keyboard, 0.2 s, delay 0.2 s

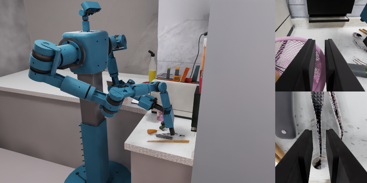R 211 671 1108, 24 97 -4, 20 0 98, 14. L 168 599 1290, 86 29 -42, -43 -1 -90, 9. Camera 695, 0 34 94, 100 0 0

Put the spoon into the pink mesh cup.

R> a1 f2 x1 L> x3
